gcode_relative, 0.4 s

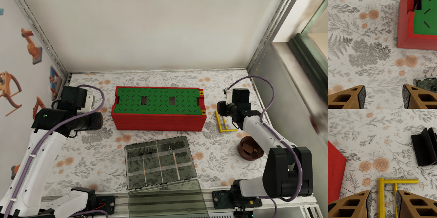R 394 -306 123, 70 0 -71, 0 -100 0, 26. L 268 269 238, 48 0 -87, 0 -100 0, 40. Camera -102 16 879, 54 -3 -84, -5 -100 1

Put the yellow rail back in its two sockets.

T1 G91 G1 X-1.5 Y-0.1 Z2.5 A-0.1 B0.4 C0.1 S26.0
T2 G91 G1 X0.0 Y0.0 Z0.0 A0.0 B0.0 C0.0 S39.9
